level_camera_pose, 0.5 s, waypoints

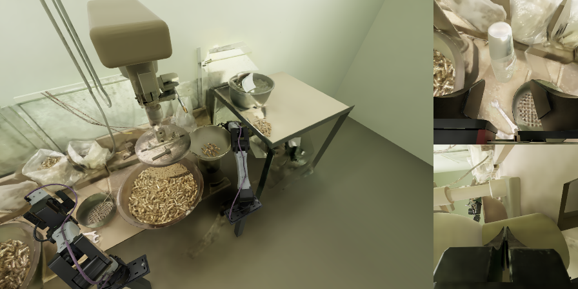R -58 892 869, -96 25 -11, 25 97 2, 0. L -737 799 369, -78 29 55, 57 0 82, 87. Camera 999, 0 72 70, 100 0 0
R485723467404525489525597502000 L316700342422529555557500582087

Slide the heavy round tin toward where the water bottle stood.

R485726459403521486522597493000
